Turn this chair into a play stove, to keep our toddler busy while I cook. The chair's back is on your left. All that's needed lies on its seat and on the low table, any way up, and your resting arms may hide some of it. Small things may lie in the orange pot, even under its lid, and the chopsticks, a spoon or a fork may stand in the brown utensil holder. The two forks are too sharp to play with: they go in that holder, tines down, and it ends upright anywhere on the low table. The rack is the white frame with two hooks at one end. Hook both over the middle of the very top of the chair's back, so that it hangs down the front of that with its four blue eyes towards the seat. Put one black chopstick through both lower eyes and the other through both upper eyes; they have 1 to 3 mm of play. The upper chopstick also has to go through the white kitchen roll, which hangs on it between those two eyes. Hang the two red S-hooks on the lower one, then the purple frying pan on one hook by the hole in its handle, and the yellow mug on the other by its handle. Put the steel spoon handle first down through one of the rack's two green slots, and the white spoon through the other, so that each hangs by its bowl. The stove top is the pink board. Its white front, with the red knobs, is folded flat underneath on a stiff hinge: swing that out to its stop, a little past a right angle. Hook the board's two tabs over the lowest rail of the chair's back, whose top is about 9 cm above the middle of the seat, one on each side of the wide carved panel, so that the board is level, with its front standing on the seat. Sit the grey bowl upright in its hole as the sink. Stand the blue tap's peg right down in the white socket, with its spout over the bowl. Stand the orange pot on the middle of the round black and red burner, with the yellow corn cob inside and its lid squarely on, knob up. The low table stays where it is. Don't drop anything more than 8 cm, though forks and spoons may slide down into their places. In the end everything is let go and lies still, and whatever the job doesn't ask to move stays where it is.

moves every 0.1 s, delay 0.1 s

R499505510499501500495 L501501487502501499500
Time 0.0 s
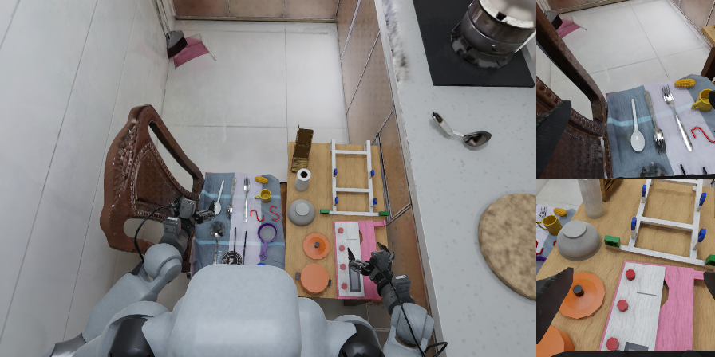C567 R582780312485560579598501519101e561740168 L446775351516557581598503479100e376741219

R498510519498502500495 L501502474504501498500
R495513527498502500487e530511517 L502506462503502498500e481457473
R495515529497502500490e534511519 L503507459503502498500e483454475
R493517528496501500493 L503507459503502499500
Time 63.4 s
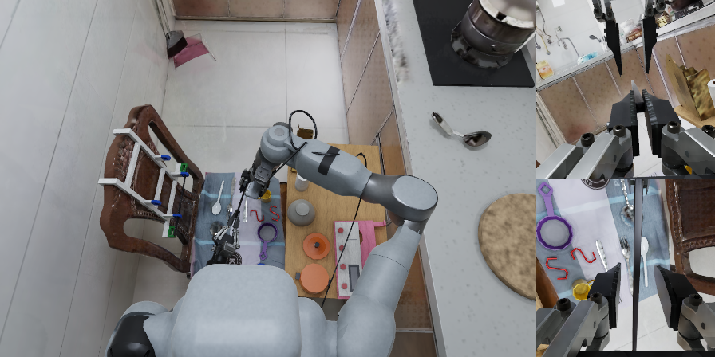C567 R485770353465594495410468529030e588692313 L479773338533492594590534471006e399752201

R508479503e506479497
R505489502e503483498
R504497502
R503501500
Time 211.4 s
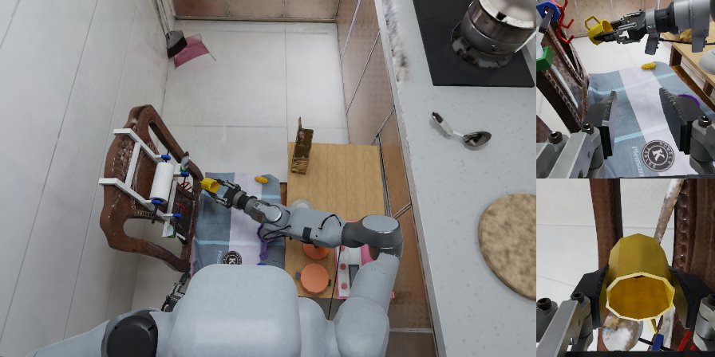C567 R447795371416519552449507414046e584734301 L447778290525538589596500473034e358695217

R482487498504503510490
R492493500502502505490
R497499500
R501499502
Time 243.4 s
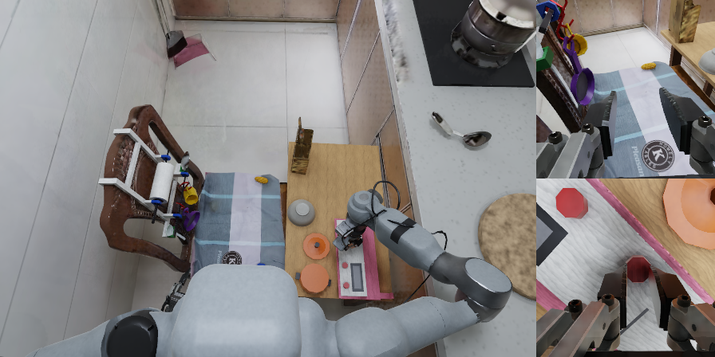C567 R575819318502599487433510574020e626708264 L447778290525538589596500473034e358695217

R500481502
R499471505502501501490
R499466505
R500463505501502500490
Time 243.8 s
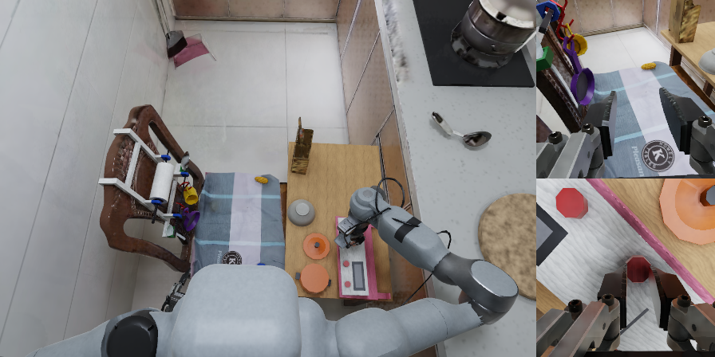C567 R575811319501599488434510574020e627705263 L447778290525538589596500473034e358695217

R498463505501502500490
R499464505502502501490
R499464505
R500463505502502500490e503484497
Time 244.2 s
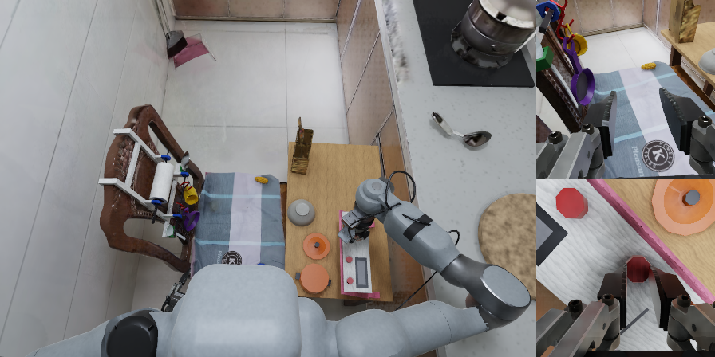C567 R575796320500599488436509576020e629701260 L447778290525538589596500473034e358695217

R499463506e503483498
R501463505501502500490
R499464505501502501490
R501477504
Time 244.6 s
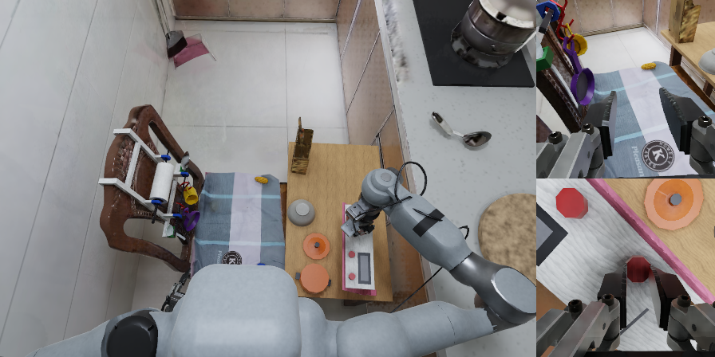C567 R574781321498599490438507578020e630694259 L447778290525538589596500473034e358695217

R498477506502502499490
R492472505501503500490
R491471509
R487475512502503500490
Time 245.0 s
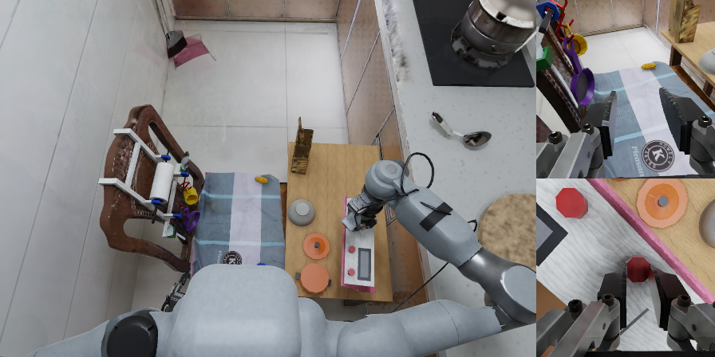C567 R572771323497600491440505580020e630685260 L447778290525538589596500473034e358695217

R480477513501504501490
R481480513502503501490
R479484514502504500490
R474485515502504501490e489479521
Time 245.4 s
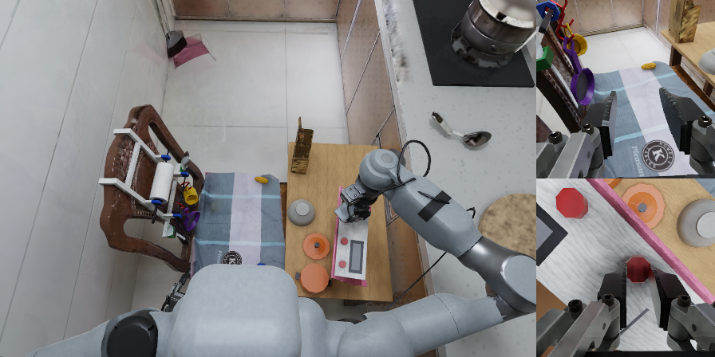C567 R565762327496600493444503583020e627678266 L447778290525538589596500473034e358695217

R474486515502503501490e488476521
R478488516502504500490
R474489516501504500490
R472489517502504501490
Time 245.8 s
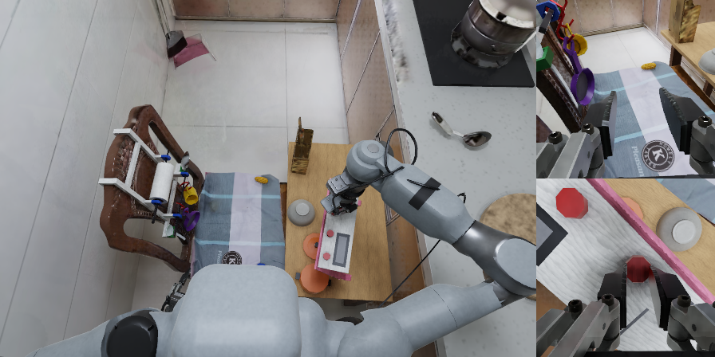C567 R554757332494600495449501586020e623671273 L447778290525538589596500473034e358695217

R470490517503504501490e484479521 L503500502501501498500
R468491517502505501490e481477522 L507501504502502495500
R471492516502504500490 L508503505502502495500
R471495516502504501490 L511504507503502493500
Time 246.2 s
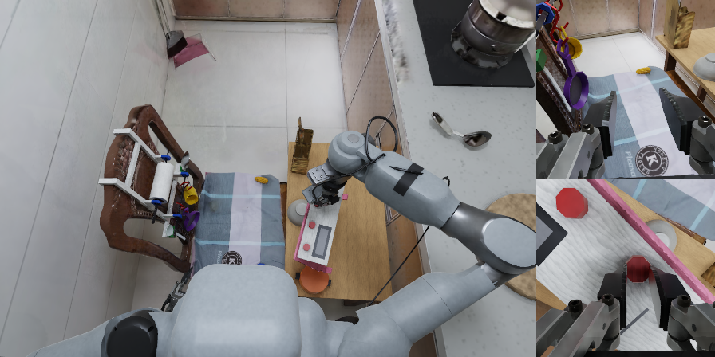C567 R541753338492600498454498589020e616664282 L450777291528535589596496472034e358697217

R467496515502505501490 L515504510504503490500
R467497514502504501490e478484521 L515505511504503491500
R467499514502504501490e476483520 L515505511504504491500
R470500515502505500490 L516505511504504490500
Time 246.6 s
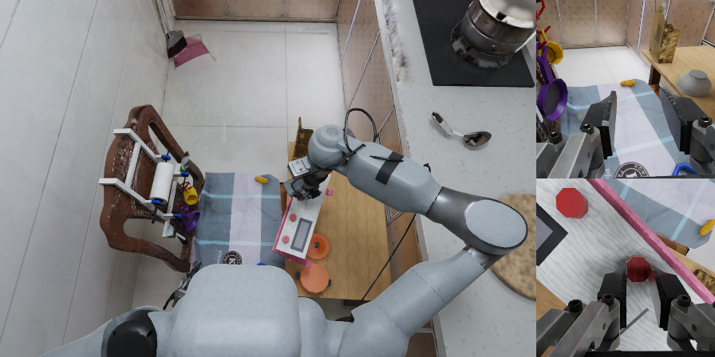C567 R528751343490599501460495591020e609661290 L456779295536527589593485467034e360703213

R469501514502504500490 L515505511504504490500e510522488
R467501514502504501490 L515505511504503490500e512524487
R465500514502504501490e475491519 L514505512505503490500
R467500514502504501490e474489517 L515505511505503490500
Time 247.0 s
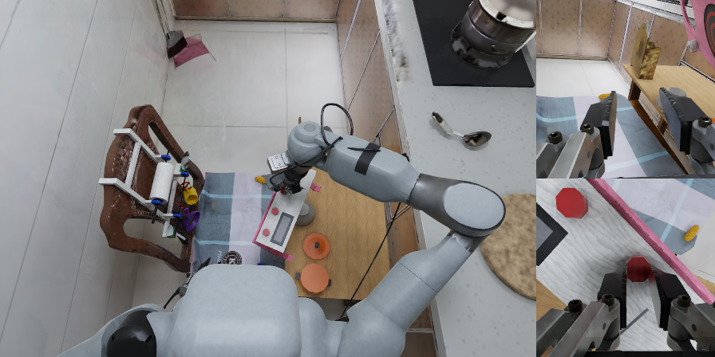C567 R515751347489599504465493594020e600658298 L463780299544515588588473461034e365712208

R472500513502504501490 L514505510504503491500
R477500512502504501490 L509505510503502493500
R480501510 L507505509503502494500
R482500508501502500490e481487507 L506503508503501495500e522517480
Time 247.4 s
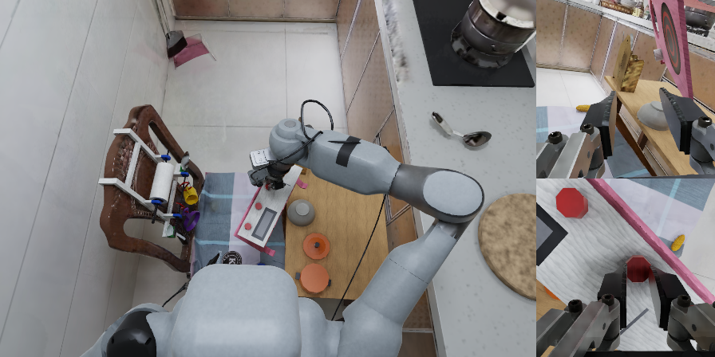C567 R504751351488599506470490595020e591655304 L469782302550505586582464454034e373721199

R487500507e482483503 L504503506502500496500e519513483
R492500508 L503503505501500497500
R494500508501502500490 L503502504501501498500
R493500505e488486499 L504501503501501498500e515508487
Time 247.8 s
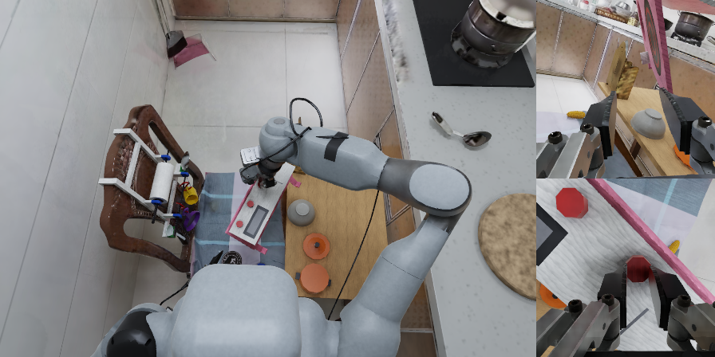C567 R499751353488599507472490595020e585651305 L471783304551500586579461453034e380727194

R494500504e486482497 L504501502501501498500e521508481
R497500506502501499490 L500503503501499498500
R497500507 L500503503501500498500
R495501505e486486498 L502502503e517507488
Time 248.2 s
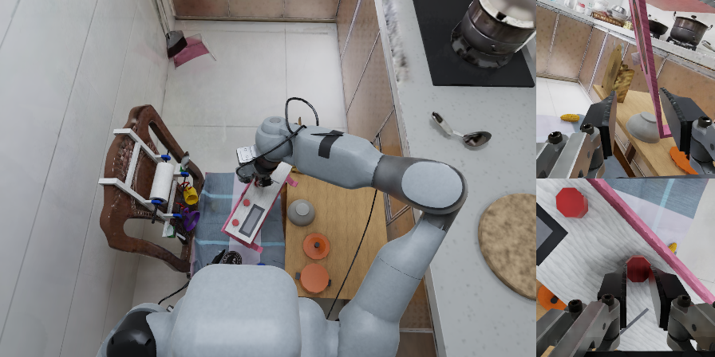C567 R496751353488599508473489596020e581647305 L473783305552497585577460451034e385729190

R496501504e485482496 L502501502e522505482
R502499505 L497501502
R503499505 L497501501
R501500503 L499501500
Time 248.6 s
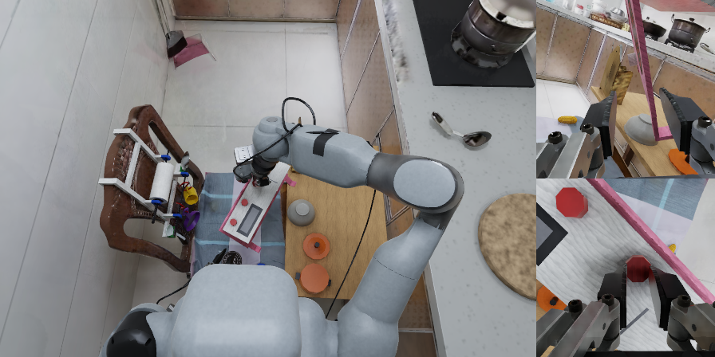C567 R495751354488599508473489596020e578643304 L473783306553496585577459450034e390731186

R500500503
R500500503
R500500503
R500500503
R501500503
R501501502
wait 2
